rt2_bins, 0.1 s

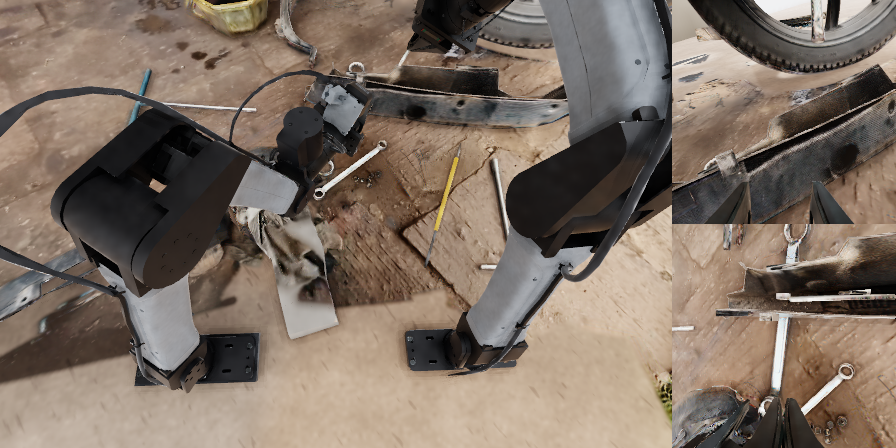R 494 -152 257, 43 35 -83, -11 -90 -43, 3. L 452 -67 164, 79 -61 -5, -61 -78 -16, 30. Camera 55 1 598, 33 -3 -94, -3 -100 2

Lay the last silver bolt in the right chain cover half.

0 130 127 125 132 132 121 255 125 139 131 128 127 128 170
